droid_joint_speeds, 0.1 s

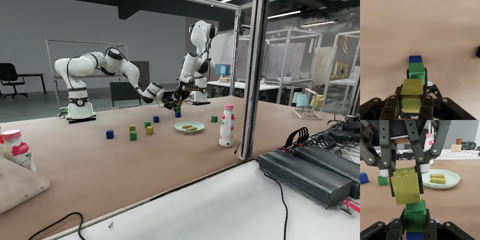R joints -47 -77 121 -103 -24 144 123, 296 83 56, 96 1 -29, 1 -100 0, 32. L joints -31 18 -19 -124 -16 132 -37, 301 93 113, -31 -12 -94, 4 -99 11, 32. Camera 1441 -610 386, -81 51 -29, 53 85 0

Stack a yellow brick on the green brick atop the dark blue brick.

[0.00, 0.00, 0.00, 0.00, 0.00, 0.00, 0.00, 1.00, -0.01, -0.01, 0.00, -0.01, 0.01, 0.01, -0.02, 1.00]
